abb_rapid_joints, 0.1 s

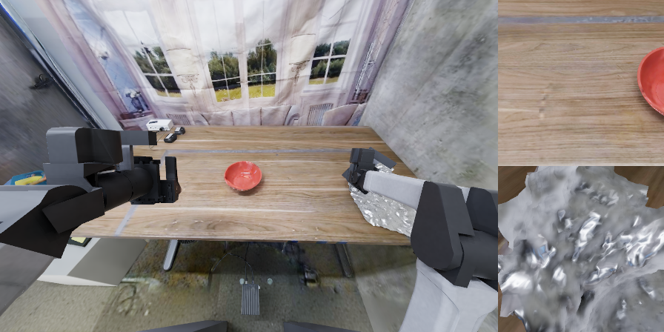R joints -11 127 87 -1 37 32, 522 -435 35, 47 -71 -53, -85 -52 -6, 60. L joints 0 72 72 -41 -1 0, 339 253 237, 76 2 -65, 1 -100 -2, 74. Camera 109 24 575, 69 2 -73, 1 -100 -1
T_ROB_R: MoveAbsJ [-10.6,127.4,86.7,-0.8,37.4,32.1], vmax, fine, tool0;
T_ROB_R: g_MoveTo 60.1;
T_ROB_L: MoveAbsJ [0.4,71.7,72.2,-40.7,-0.8,0.2], vmax, fine, tool0;
T_ROB_L: g_MoveTo 73.7;

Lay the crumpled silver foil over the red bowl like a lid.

T_ROB_R: MoveAbsJ [-10.7,127.4,88.2,-0.2,36.0,31.2], vmax, fine, tool0;
T_ROB_R: g_MoveTo 52.9;
